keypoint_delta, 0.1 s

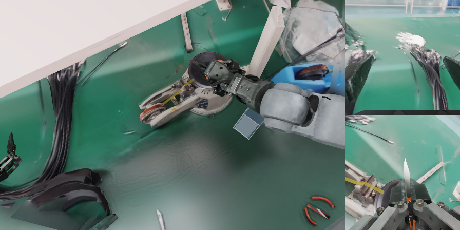R 75 968 484, -53 58 62, 42 -45 79, 8. L -429 938 282, -11 28 95, 99 -2 12, 88. Camera 1174, 0 94 34, 100 0 0

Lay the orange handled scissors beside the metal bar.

R476496519506490514500496500
